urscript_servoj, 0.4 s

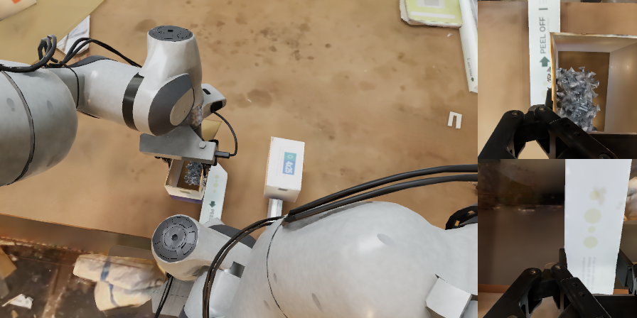R joints 33 15 25 -147 -17 158 75, 213 80 25, -2 -1 -100, 5 100 -1, 51. L joints -17 8 -4 -129 -6 123 -15, 425 124 135, -26 1 -96, 8 100 -1, 77. Camera 119 -18 851, 43 3 -90, 8 -100 0
servoj([0.5769, 0.2590, 0.4345, -2.5620, -0.2945, 2.7619, 1.3083]) # right
rq_move(107) # right
servoj([-0.3028, 0.1389, -0.0751, -2.2602, -0.0992, 2.1495, -0.2618]) # left
rq_move(32) # left

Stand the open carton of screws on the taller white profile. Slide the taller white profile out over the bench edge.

servoj([0.6318, 0.2956, 0.3971, -2.5171, -0.3452, 2.7585, 1.3959]) # right
rq_move(225) # right
servoj([-0.3503, 0.2437, -0.1018, -2.2073, -0.1014, 2.2303, -0.3507]) # left
rq_move(148) # left
